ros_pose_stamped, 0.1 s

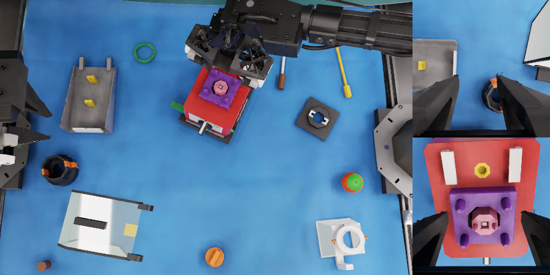R 127 -41 129, 1 -1 -100, -44 -90 1, 64. L -6 259 219, 1 -47 -88, -100 -6 3, 32. Camera -153 3 790, 22 -1 -97, 1 -100 1
right_pose: {position: {x: 0.1268, y: -0.0411, z: 0.1294}, orientation: {x: 0.974, y: -0.224, z: 0.005, w: 0.004}}
right_gripper: {position: 0.0644}
left_pose: {position: {x: -0.0055, y: 0.2595, z: 0.2192}, orientation: {x: 0.709, y: -0.662, z: 0.168, w: 0.175}}
left_gripper: {position: 0.0323}

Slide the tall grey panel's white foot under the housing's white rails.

right_pose: {position: {x: 0.1224, y: -0.0442, z: 0.1667}, orientation: {x: 0.979, y: -0.203, z: 0.007, w: -0.005}}
right_gripper: {position: 0.0652}
left_pose: {position: {x: 0.0043, y: 0.2532, z: 0.2098}, orientation: {x: 0.759, y: -0.614, z: 0.144, w: 0.163}}
left_gripper: {position: 0.0341}
